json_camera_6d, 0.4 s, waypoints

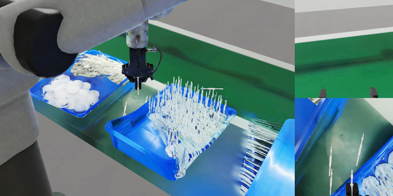R -27 -39 923, -1 78 62, 100 -2 4, 2. L -170 -255 1180, 67 -16 72, 70 45 -55, 70. Camera 634, 1 -79 -62
{"right": {"position": [-0.027, -0.039, 0.923], "rotation": [-0.038, -0.623, 0.782, 0.999, -0.017, 0.036], "gripper": 0.002}, "left": {"position": [-0.170, -0.255, 1.180], "rotation": [0.234, -0.880, -0.414, 0.702, 0.448, -0.553], "gripper": 0.070}}

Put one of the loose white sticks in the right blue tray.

{"right": {"position": [-0.035, 0.001, 0.889], "rotation": [-0.103, -0.618, 0.780, 0.995, -0.061, 0.084], "gripper": 0.000}, "left": {"position": [-0.170, -0.255, 1.180], "rotation": [0.234, -0.880, -0.414, 0.702, 0.448, -0.553], "gripper": 0.070}}
